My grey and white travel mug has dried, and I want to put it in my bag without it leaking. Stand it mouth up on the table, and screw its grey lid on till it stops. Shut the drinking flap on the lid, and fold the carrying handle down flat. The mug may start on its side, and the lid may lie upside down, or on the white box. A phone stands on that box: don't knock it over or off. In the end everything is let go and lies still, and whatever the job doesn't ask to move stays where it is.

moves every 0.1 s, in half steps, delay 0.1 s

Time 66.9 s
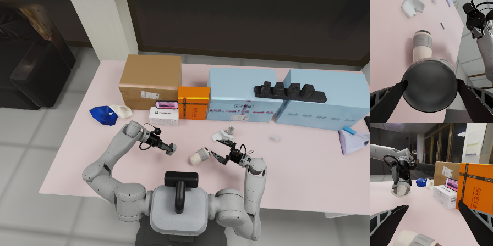C560 R541783373413506549549495587082e576781264 L480798374583551477531424444077e391752318

R453490475504470502500e541482524 L554462480480486468490
R451488479506470503500e547476527 L556464480480486468490e502520482
R446496482504470502500 L558464480481484470490e500514482
R444498486504474502500 L550468481481488474490
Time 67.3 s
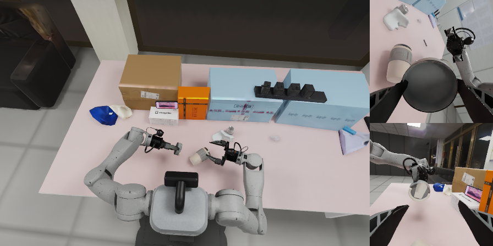C560 R531781367405503530529492595082e582779269 L491790371595527483518411458077e392757314

R463496492504484502500 L533478484488492481490
R470498497502486502500e531480525 L529480489492494485490
R470500501502486502500e539474528 L527478489492494485490e494494499
R472506499502488498500 L527480489492494485490e492488503
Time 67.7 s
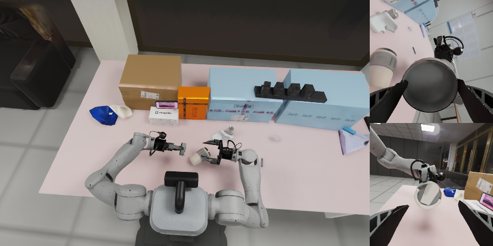C560 R523780366402500519519490598082e585778275 L497786369598515487510406466077e393760311

R474502499502492500500 L519488490493496491490
R486500501 L512490495497498494490
R488502501500496502500e526480515 L512492495497498494490
R488502499500494500500e530474517 L512490497497498494490e497490506
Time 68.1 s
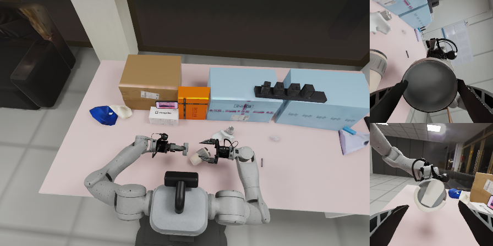C560 R519780366401500512512489599082e587776279 L501783368599506491503404471077e392759311

R488506497500494498500 L513488495497498494490e495486509
R488500501502496500500 L510490495498500496490
R488500501500496500500e512488515 L510490495497500494490
R488500499500494500500e516484516 L510490495497498494490
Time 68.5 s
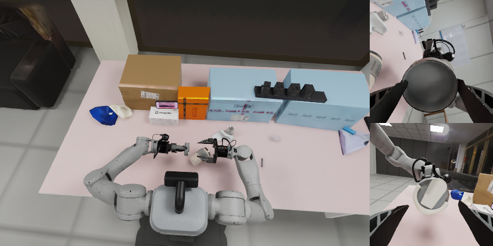C560 R516780366400500509509488599082e590773282 L503781368600503492501404473077e391758312

R490504499 L510492495
R494502501 L508494495
L504494500e499492506
L502494500e499492506
